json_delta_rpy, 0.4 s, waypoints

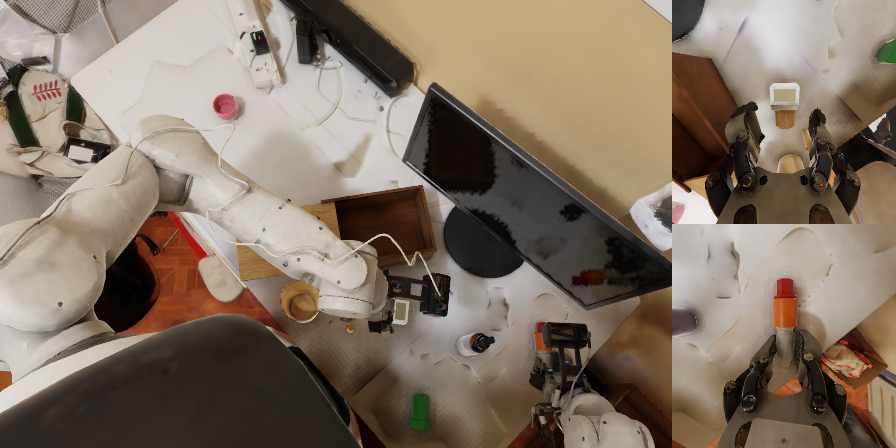R 524 -228 15, 31 38 -87, 77 -64 0, 24. L 349 30 64, 24 -25 -94, -71 -71 1, 65. Camera 200 -2 1041, 17 22 -96, 79 -61 0

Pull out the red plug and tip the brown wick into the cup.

{"right": {"position": {"x": -0.2, "y": 0.0, "z": 5.1}, "rotation": {"roll": 0.1, "pitch": 0.0, "yaw": 0.0}, "grip": 0.00}, "left": {"position": {"x": -0.6, "y": 1.1, "z": 4.1}, "rotation": {"roll": -0.5, "pitch": 0.4, "yaw": -0.9}, "grip": 0.33}}
